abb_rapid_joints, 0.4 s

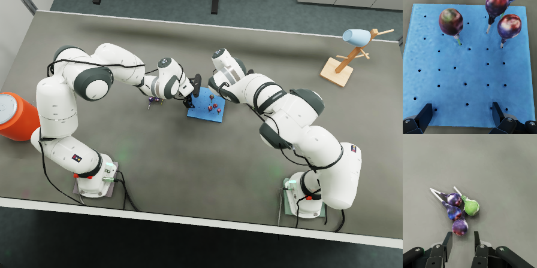R joints 71 47 -37 -95 9 106 138, 450 -212 50, -16 -52 -84, -97 24 3, 34. L joints -25 32 -20 -123 -26 166 76, 429 73 18, -1 -37 -93, -100 5 0, 85. Camera -200 -5 1206, 34 2 -94, 9 -100 2
T_ROB_R: MoveAbsJ [71.4,46.6,-36.8,-95.3,8.6,106.3,137.8], vmax, fine, tool0;
T_ROB_R: g_MoveTo 33.8;
T_ROB_L: MoveAbsJ [-24.9,32.0,-19.8,-122.9,-25.6,165.7,76.3], vmax, fine, tool0;
T_ROB_L: g_MoveTo 84.6;

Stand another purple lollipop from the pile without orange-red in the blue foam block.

T_ROB_R: MoveAbsJ [72.2,46.0,-38.0,-96.8,8.0,107.3,139.0], vmax, fine, tool0;
T_ROB_R: g_MoveTo 34.4;
T_ROB_L: MoveAbsJ [-24.8,31.9,-19.6,-123.0,-25.5,165.6,76.5], vmax, fine, tool0;
T_ROB_L: g_MoveTo 84.5;
